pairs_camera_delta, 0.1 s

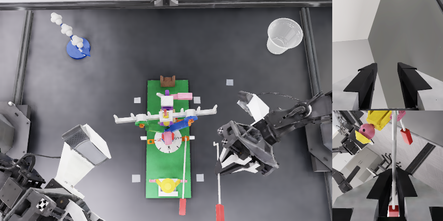R 113 127 613, -71 58 40, 70 49 52, 3. L -63 171 315, 79 34 -52, -29 -54 -79, 23. Camera 800, -1 -29 -96

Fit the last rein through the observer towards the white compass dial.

R: position x=-29 y=-14 z=-19 rotation rx=-2.9 ry=-8.1 rz=+2.5 grip=-3 | L: position x=+0 y=+10 z=-12 rotation rx=+9.0 ry=+6.9 rz=-0.6 grip=+1
